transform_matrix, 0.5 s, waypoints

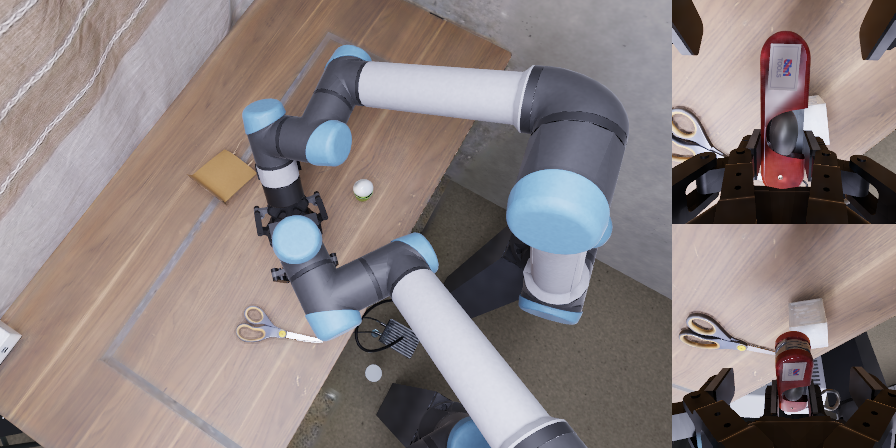R 494 66 173, -42 41 -81, -71 -70 1, 85. L 440 117 152, 0 0 -100, -71 -71 0, 30. Camera 288 256 1132, 15 -26 -95, -87 -50 0
right matrix: 0.564 -0.712 -0.419 0.494 -0.580 -0.702 0.414 0.066 -0.588 0.009 -0.808 0.173; gripper: 0.085
left matrix: 0.706 -0.709 0.004 0.440 -0.709 -0.706 -0.002 0.117 0.004 -0.001 -1.000 0.152; gripper: 0.030

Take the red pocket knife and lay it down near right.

right matrix: 0.564 -0.712 -0.418 0.481 -0.580 -0.702 0.414 0.076 -0.588 0.009 -0.809 0.150; gripper: 0.053
left matrix: 0.704 -0.710 0.004 0.440 -0.710 -0.704 -0.002 0.117 0.004 -0.001 -1.000 0.152; gripper: 0.000
